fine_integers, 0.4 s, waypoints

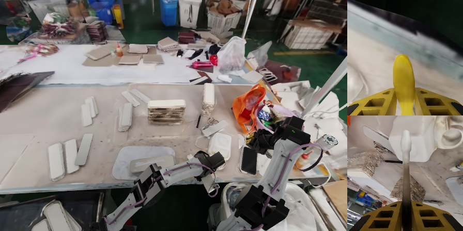R 365 -371 287, 55 28 -78, -78 49 -38, 9. L 297 -186 41, 27 -10 -96, -50 83 -23, 16. Camera -56 -38 879, 68 3 -73, 7 -100 2
36499,-37067,28725,-13222,20927,-877,857,29670,-18578,4108,-8033,27874,-2572,1650

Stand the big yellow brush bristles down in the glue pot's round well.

36499,-37067,28723,-13234,20915,-896,0,31091,-20001,13619,-15522,24047,-7704,0
